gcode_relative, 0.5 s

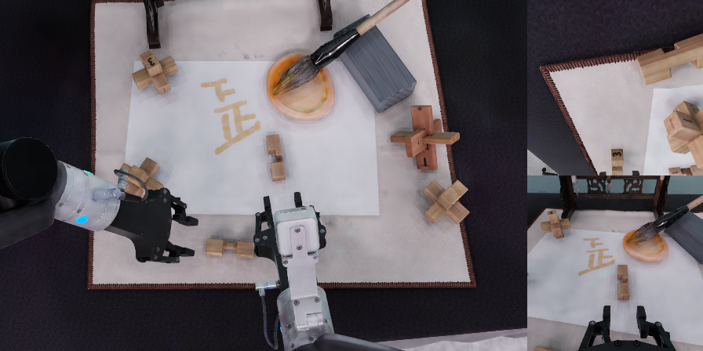R 363 -19 49, 91 11 -41, 11 -99 -2, 32. L 328 109 61, -7 -54 -84, 99 -12 -1, 32. Camera 143 -5 860, 31 1 -95, -3 -100 -2

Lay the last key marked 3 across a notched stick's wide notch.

T1 G91 G1 X5.4 Y0.9 Z-5.7 A0.1 B-0.3 C0.2 S32.4
T2 G91 G1 X-0.1 Y0.0 Z0.0 A0.0 B0.0 C0.0 S32.5
